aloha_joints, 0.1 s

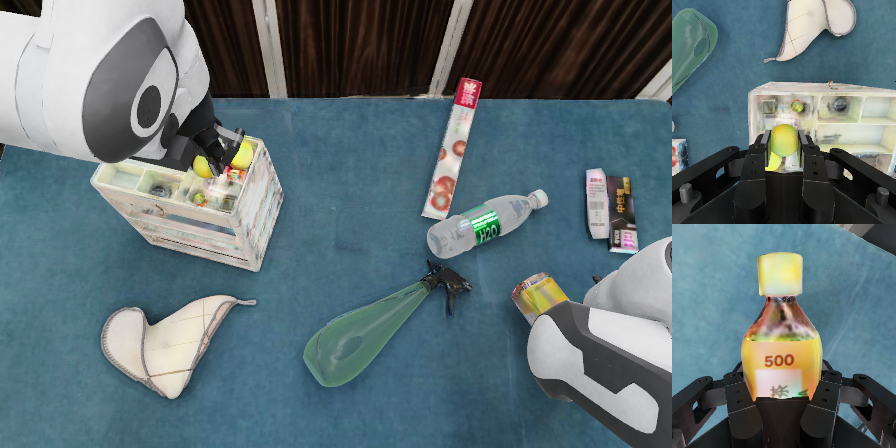R joints -20 -12 1 -168 -8 153 96, 301 -357 87, -8 -5 -100, -47 88 0, 56. L joints -21 -11 12 -129 3 118 137, 480 180 300, 0 0 -100, 21 98 0, 25. Camera 176 -3 860, 37 2 -93, 4 -100 0
[-0.364, -0.197, 0.210, -2.257, 0.046, 2.062, 2.389, 0.29, -0.345, -0.202, 0.019, -2.930, -0.141, 2.668, 1.670, 0.66]

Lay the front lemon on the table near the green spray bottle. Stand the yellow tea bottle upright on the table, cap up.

[-0.364, -0.204, 0.209, -2.262, 0.046, 2.063, 2.386, 0.00, -0.344, -0.193, 0.018, -2.924, -0.139, 2.674, 1.668, 0.19]
